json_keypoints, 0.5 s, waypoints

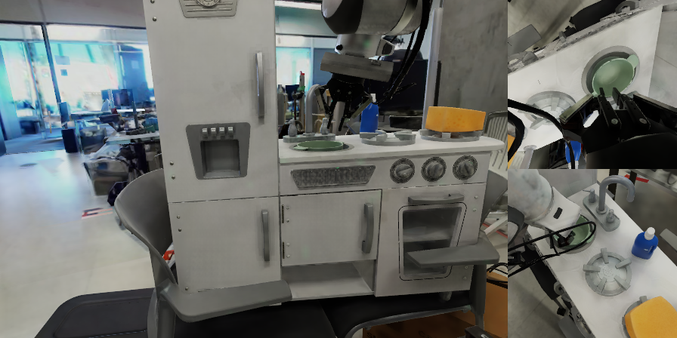R 826 -14 144, 36 2 -93, 56 80 23, 25. Camera 211 407 215, 92 -30 -24, -32 -95 -5
{"arm": {"points": [782.5, -15.9, 255.8, 813.9, -31.6, 138.9, 838.7, 4.1, 149.3]}}

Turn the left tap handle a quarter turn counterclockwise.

{"arm": {"points": [758.1, 31.1, 271.9, 822.8, -1.7, 171.4, 839.6, 56.5, 182.1]}}
